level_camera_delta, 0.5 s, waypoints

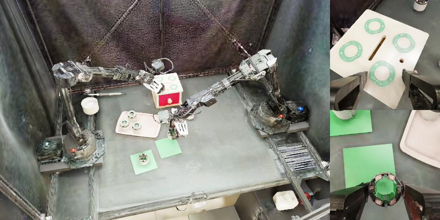R 35 979 710, -39 92 -8, -22 -1 97, 45. L -25 913 964, 50 74 45, 66 1 -75, 52. Camera 1040, 0 75 66, 100 0 0

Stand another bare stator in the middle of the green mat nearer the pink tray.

R481509467499492502486 L500495506502499497501
